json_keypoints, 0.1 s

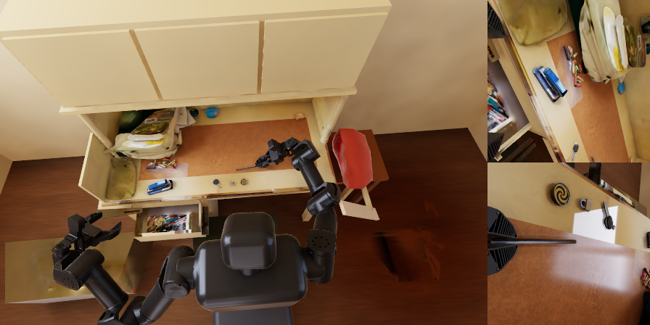R 554 -98 20, -10 77 -64, 99 13 1, 6. L 262 550 214, 71 -39 -58, -48 -88 1, 94. Camera -100 8 1306, 46 -2 -89, -8 -100 -2
{"right": {"points": [565.9, -190.0, 96.5, 541.4, -99.7, 20.2, 567.0, -96.4, 20.3]}, "left": {"points": [176.8, 596.9, 283.3, 235.0, 499.3, 214.3, 289.6, 599.8, 213.1]}}

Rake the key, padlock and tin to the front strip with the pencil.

{"right": {"points": [569.1, -190.4, 92.9, 547.4, -100.3, 16.1, 567.2, -97.7, 16.1]}}
